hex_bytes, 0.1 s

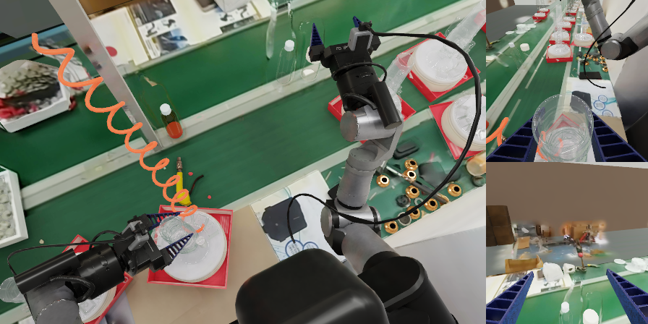R 227 635 605, -21 -8 97, 98 0 21, 103. L -136 746 129, 78 34 53, 56 1 -83, 56. Camera 1134, 0 94 35, 100 0 0

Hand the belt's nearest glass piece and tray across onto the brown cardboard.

7919107D96E07C17E900D73F87C7E47E57F9806D98
